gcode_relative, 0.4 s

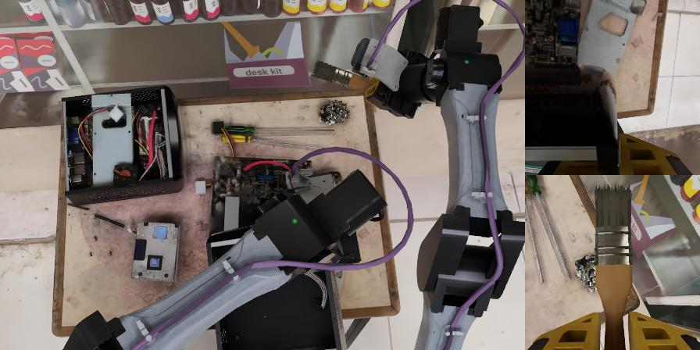R 531 -175 137, 34 52 -78, 93 -33 17, 13. L 251 -97 168, 15 -24 -96, 13 -96 26, 2. Camera 55 -9 1053, 33 1 -95, 4 -100 0

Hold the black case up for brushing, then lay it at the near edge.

T1 G91 G1 X0.6 Y21.1 Z-26.5 A-1.3 B-3.6 C6.8 S0.0
T2 G91 G1 X-17.5 Y6.8 Z-21.1 A3.6 B3.1 C-3.8 S0.0
